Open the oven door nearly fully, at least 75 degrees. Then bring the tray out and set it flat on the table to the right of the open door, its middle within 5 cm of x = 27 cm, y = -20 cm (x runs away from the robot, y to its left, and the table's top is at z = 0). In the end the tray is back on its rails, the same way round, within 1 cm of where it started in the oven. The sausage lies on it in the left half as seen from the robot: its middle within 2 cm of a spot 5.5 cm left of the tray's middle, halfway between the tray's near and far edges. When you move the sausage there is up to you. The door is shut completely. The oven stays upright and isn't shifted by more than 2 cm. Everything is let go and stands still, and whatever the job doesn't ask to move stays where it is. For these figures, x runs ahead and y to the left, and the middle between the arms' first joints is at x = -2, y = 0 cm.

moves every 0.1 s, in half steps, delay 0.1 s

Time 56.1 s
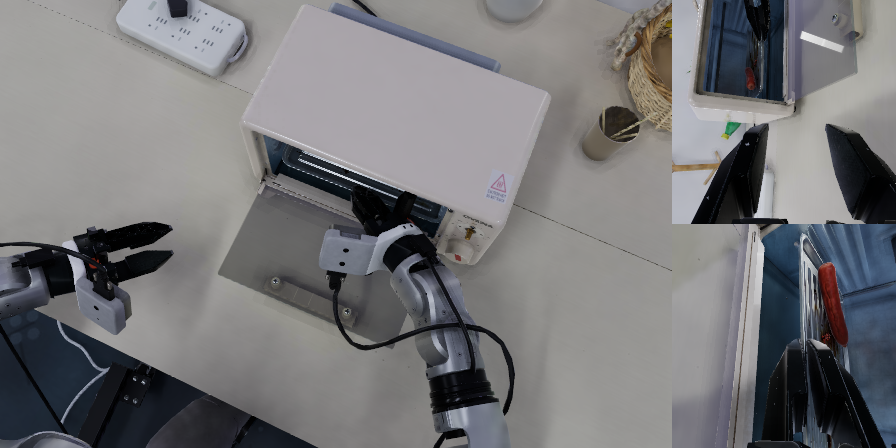C571 R505685325455537581521416550004e531666243 L452681309585533541485590458040e397660252

R493486517
R493488520
R489488513504496500497
R489488508504496500497
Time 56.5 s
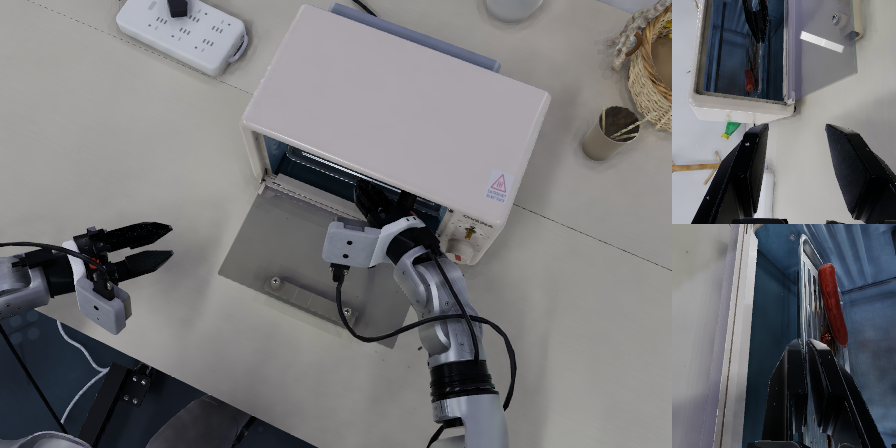C571 R506685328455537581521416550004e530665245 L452681309585533541485590458040e397660252

R487486505
R487486505
R487486505
R487486505
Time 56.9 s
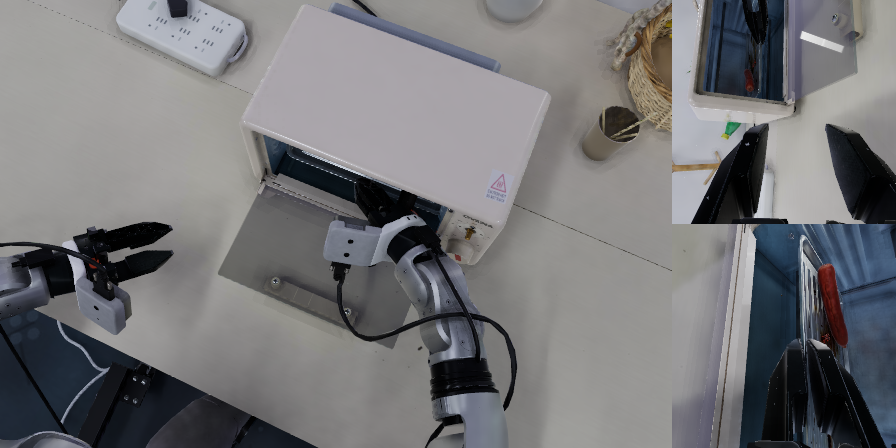C571 R506685328455537581521416550004e530665246 L452681309585533541485590458040e397660252

R487486505
R487486505
R487486505
R486488503
R488488502
R490490503
R490490503
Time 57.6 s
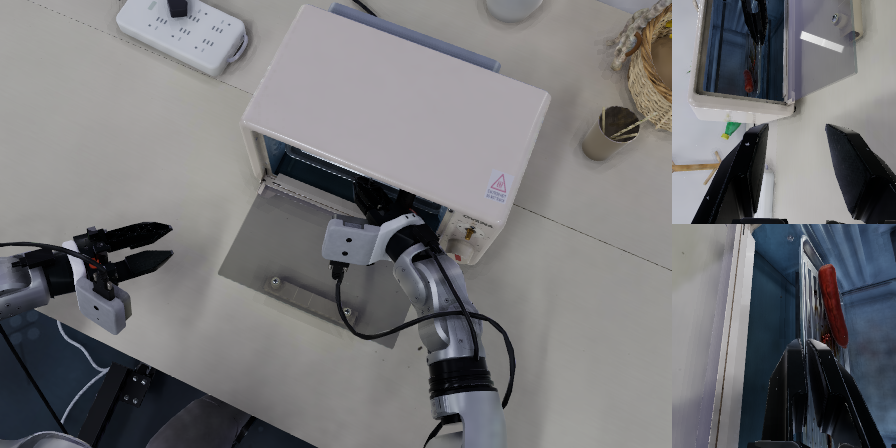C571 R505685328455537581521416550004e529665246 L452681309585533541485590458040e397660252

R492490502
R492490502
R492490502
R492490502
R492490502
R492490502
R491490500
R494492501
R494492501
R494494501
R496494500
R503496501
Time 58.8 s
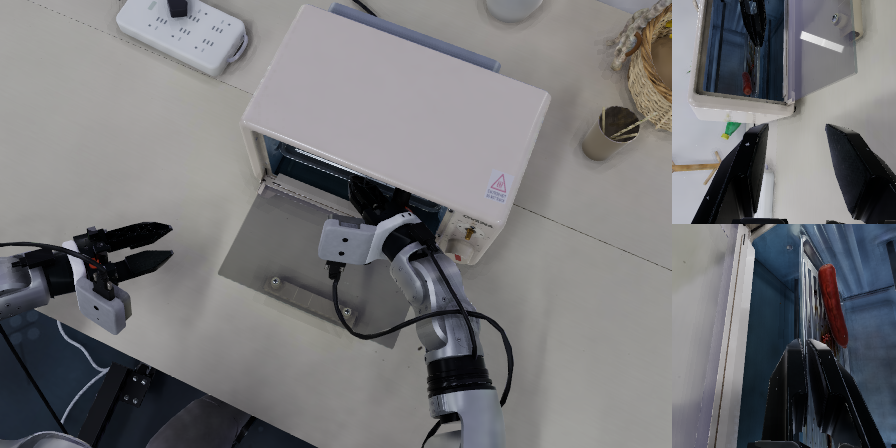C571 R504684328453536581520416550004e529664246 L452681309585533541485590458040e397660252

R503496501
R504496503
R504496503
R504498503
R504498503
R505498502
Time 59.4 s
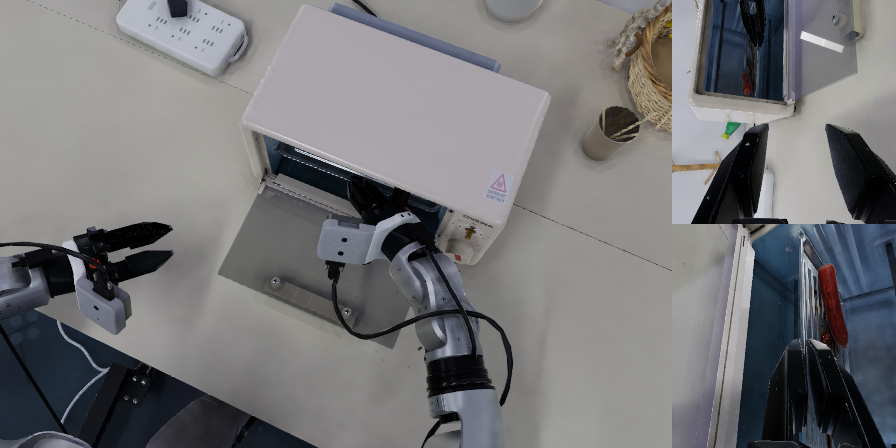C571 R504684328453536580520416550004e529664246 L452681309585533541485590458040e397660252

R505496502
R505496502
R505496502
R505496502
R505496502502502499528
R505496502502502499528
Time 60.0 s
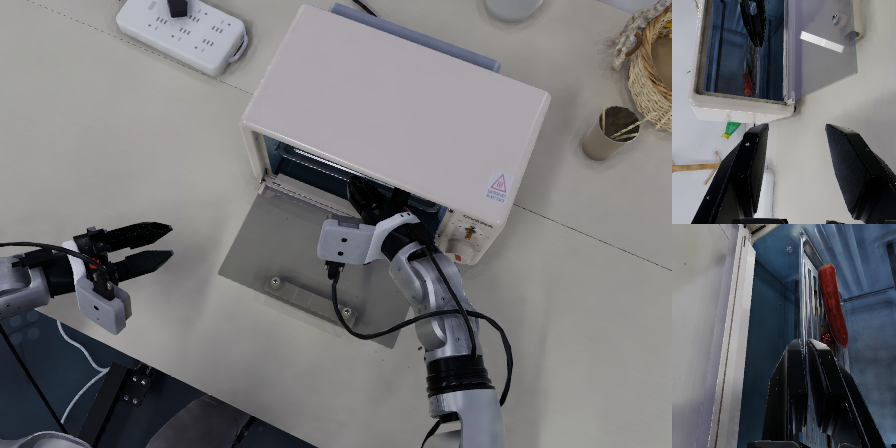C571 R504684328453536580520416550007e529664246 L452681309585533541485590458040e397660252

R505496502502502499521
R505498502502502499505
R505498502
R505500502
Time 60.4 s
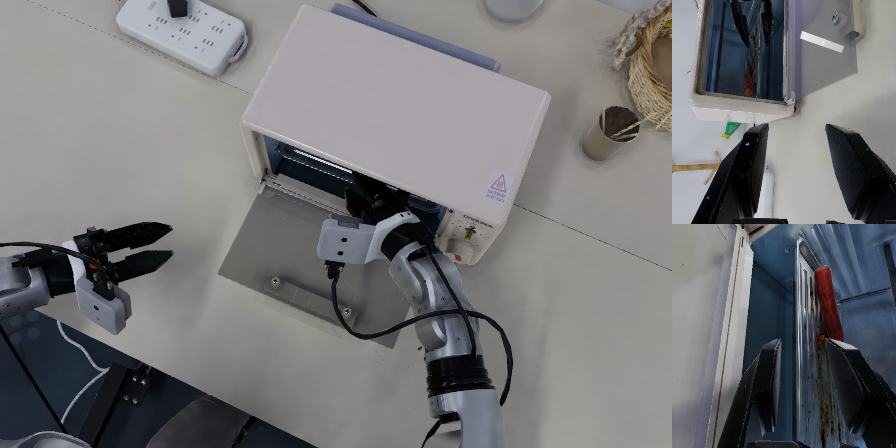C571 R504684328453535581520415549031e529664246 L452681309585533541485590458040e397660252

R504500500
R498500488
R491500475504504498500
R486500465
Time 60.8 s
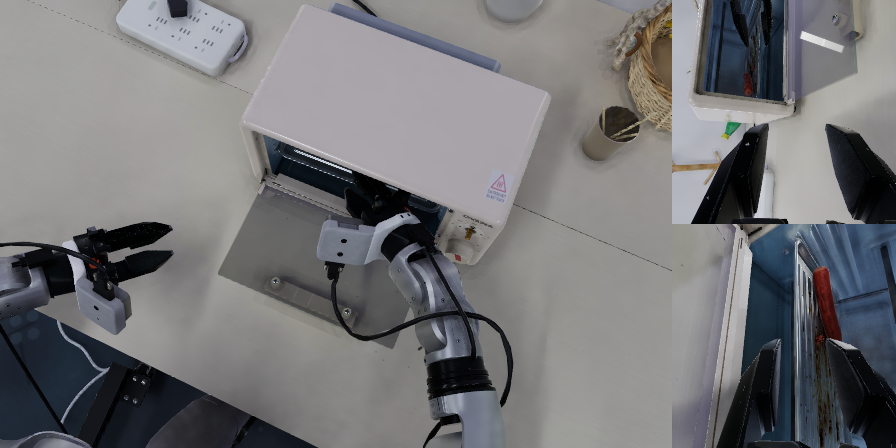C571 R503684327453535581520415548032e530665245 L452681309585533541485590458040e397660252

R483496468504502495500
R486496474
R491500480
R494504480502502499500
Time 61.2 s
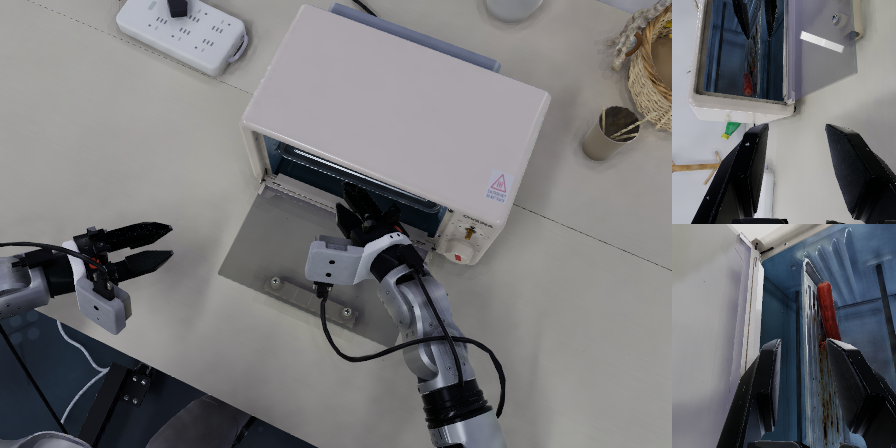C571 R501683322454533582520413546032e532669240 L452681309585533541485590458040e397660252

R495504482
R496504484
R494502485503502496500
R496504484
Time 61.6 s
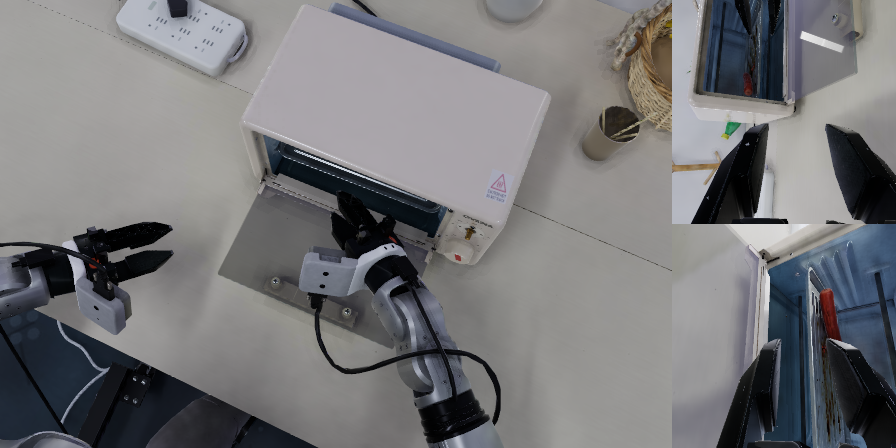C571 R499683320454532583520413545032e533670238 L452681309585533541485590458040e397660252

R499504489
R502504495
R504506498
R504506498
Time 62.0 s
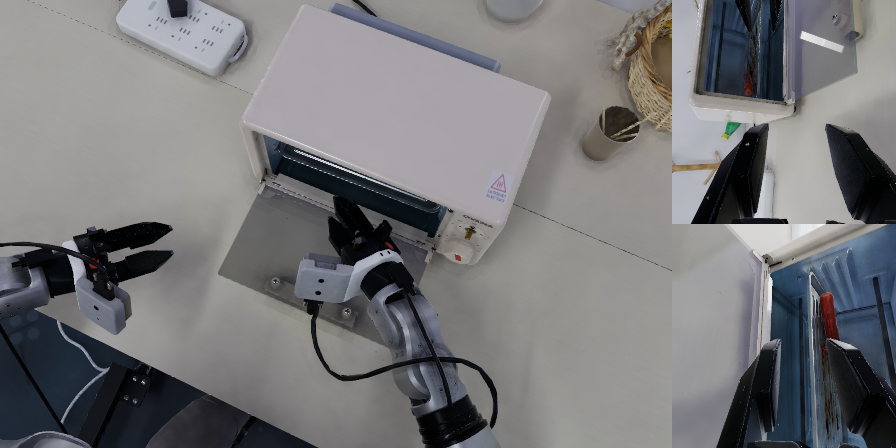C571 R498682318455532583519412544032e533671237 L452681309585533541485590458040e397660252

R504506498
R504506498
R504506498
R504506498
R504504498
R502504499
hold
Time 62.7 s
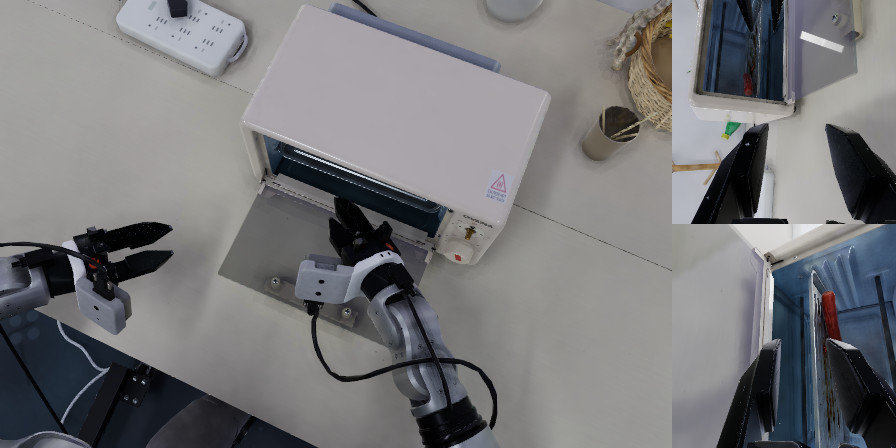C571 R499683318455532583519412544032e533671236 L452681309585533541485590458040e397660251

hold
R514496479500502500500 L512518480497498504500
R526490459499504498500 L523536463494498506500
R537478442499506498500 L536550453490496507500
R537470437 L545554458490496510500
R534472441501504502500 L543550461488496511500
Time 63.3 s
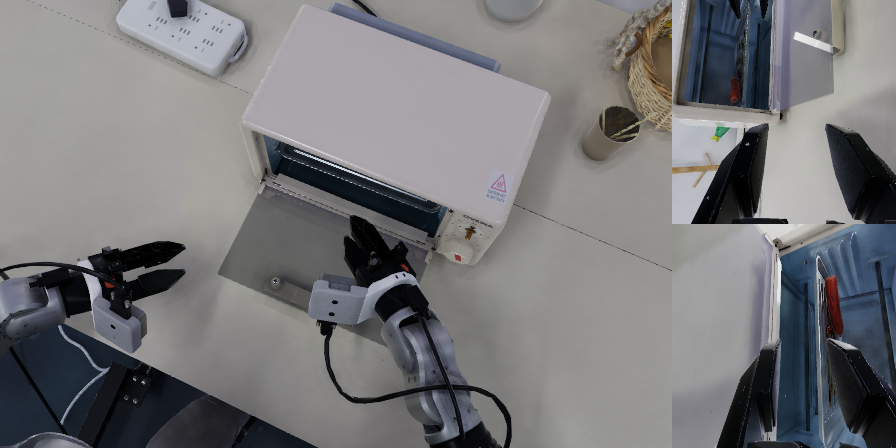C571 R504682311459535584518413545032e537671229 L456686304583536541484588455040e398662247

R538474443503504501500 L546542475490498510500
R546474446502504499500 L548536488490498507500
R548478449500504500500 L546530496492498506500
R549478451501504502500 L542524502494500506500
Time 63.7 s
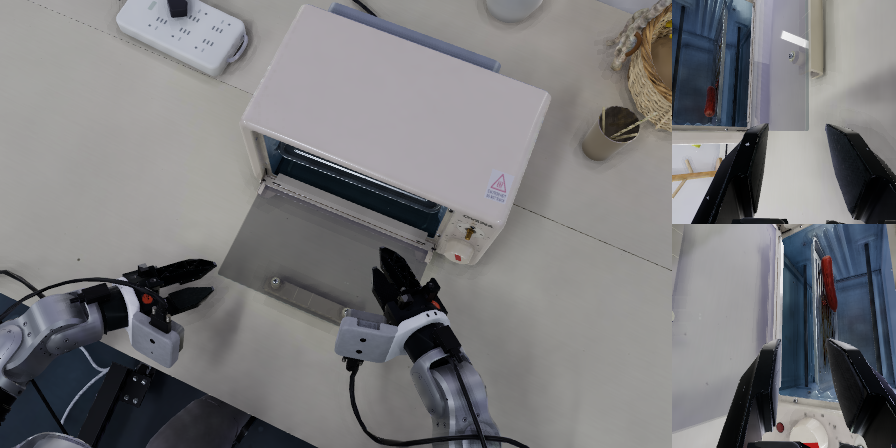C571 R512679300462536585518412545032e542669218 L464692301581542541481585450040e400667247

R554482453501504502500 L540518510
R556482456 L538514511
R557480458503504501500 L532516512
R562482455503506501500 L530514513
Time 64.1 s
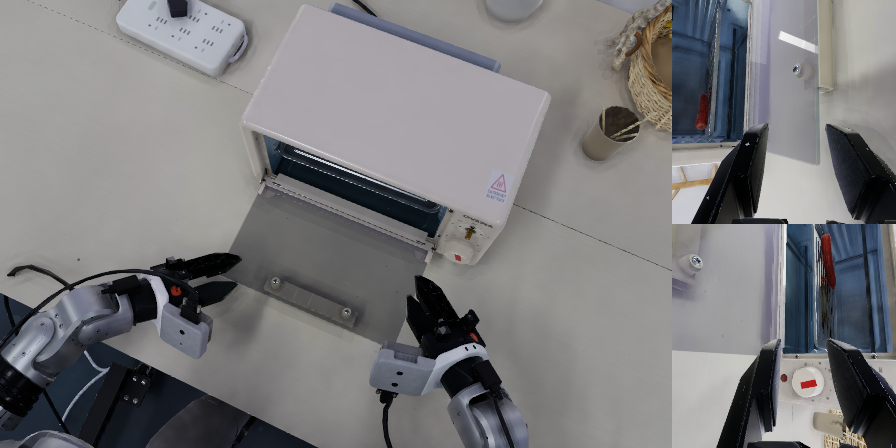C571 R521678292464537586518413545032e545664208 L471694304580543541480584449040e403671251

R566486458502506499500 L527512513
R561482461503506501500 L517488502500500500495
R560482463503506501500 L506464494504500498495
R541486476 L508434502502500499492
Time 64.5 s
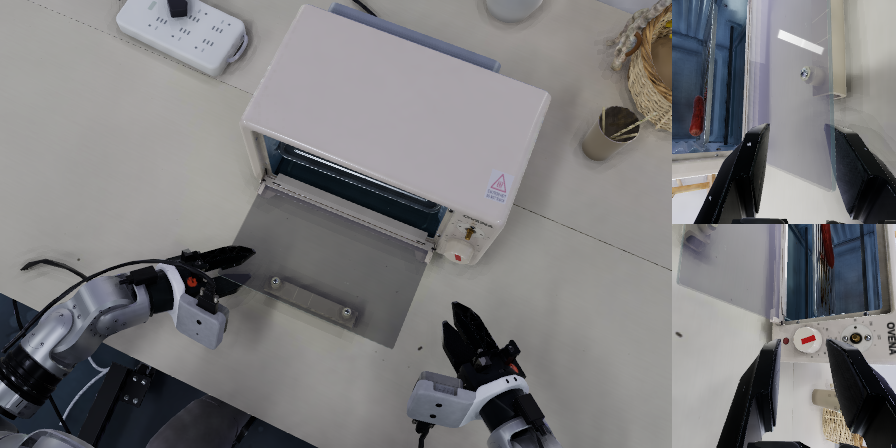C571 R531677284467538586518413545032e545658200 L474694306580545541480583448037e406673255

R523488492 L515416515500502500492
R509492500 L514438517497500499492
R511498499 L516442525491500500492
R511496499 L517446532481500508492
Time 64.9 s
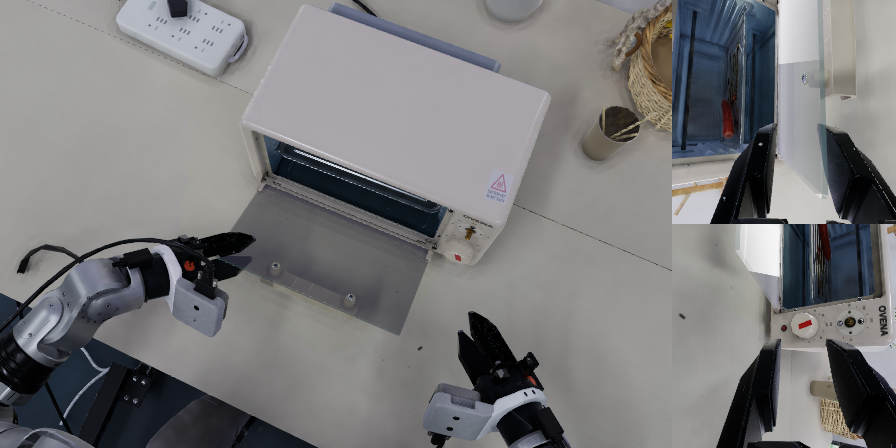C571 R534675282467537587518412544032e545655197 L475683308580546539479582447027e406670259

R511498499 L513452529485500506494
R511500499 L512464535480496506500
R511500499 L515468540475498509500
R511500499 L523462556478498510500
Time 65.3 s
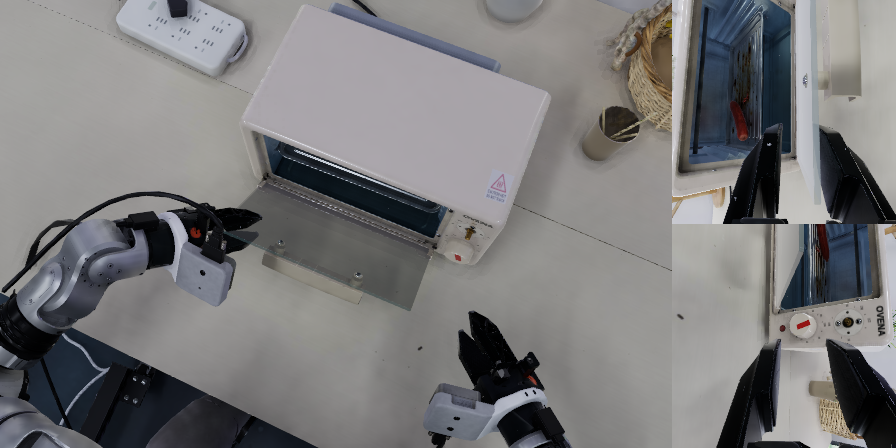C571 R534675282467537587518412544032e545655197 L478675313578552534475576440021e409666269

R511500499 L521472557478498510500
R511500499 L516482546484498509500
R511500499 L511482537492498506500
R511500499 L505480522
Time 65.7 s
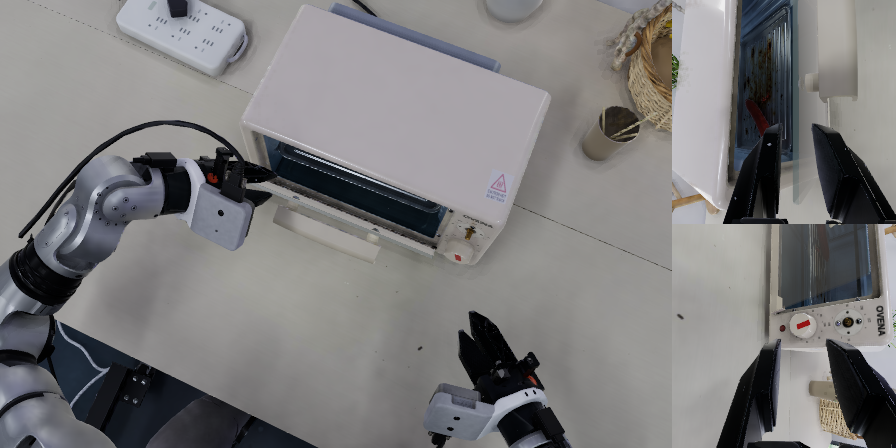C571 R534675282467537587519412544032e545655197 L483668322576558529473569433021e416661280

R507500501 L503476514
R504500500 L498474505
L495472503
L477472494504500500509
